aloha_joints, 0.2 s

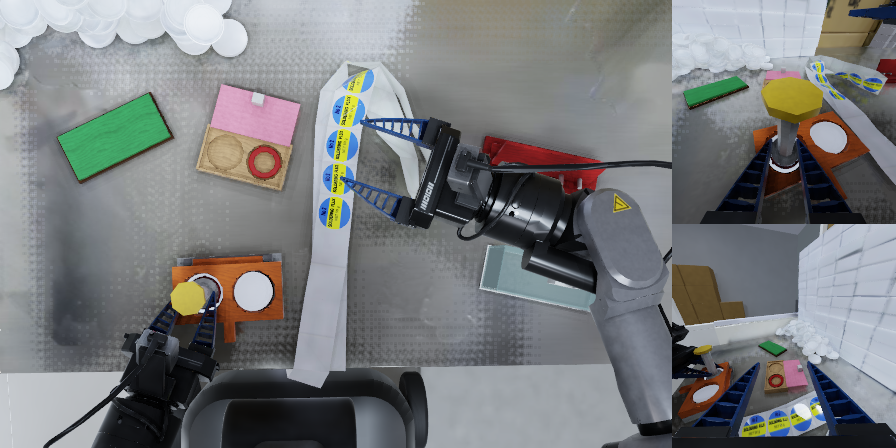R joints -25 -44 25 -73 39 -56 -16, 436 -85 171, 33 94 -9, 94 -34 0, 67. L joints 39 23 -28 -119 -71 4 14, 260 130 44, 87 -29 -40, -29 -96 6, 33. Camera 315 -28 839, 6 -4 -100, -1 -100 4
[0.677, 0.400, -0.487, -2.081, -1.242, 0.064, 0.236, 0.33, -0.430, -0.765, 0.442, -1.270, 0.673, -0.977, -0.275, 0.66]

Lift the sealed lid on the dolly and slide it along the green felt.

[0.592, 0.557, -0.525, -2.084, -1.173, 0.086, 0.220, 0.33, -0.430, -0.765, 0.442, -1.270, 0.673, -0.977, -0.275, 0.68]
